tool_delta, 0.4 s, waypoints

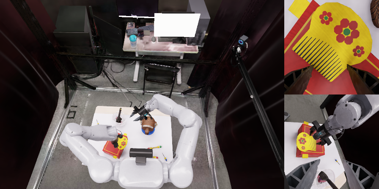R -84 1135 507, -77 58 -28, -64 -66 39, 39. L -245 1387 391, 0 100 0, 33 0 -94, 58. Camera 1518, -1 84 54, 100 1 0

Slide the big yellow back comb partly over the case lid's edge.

R500500500500500500501 L506501500500500501499
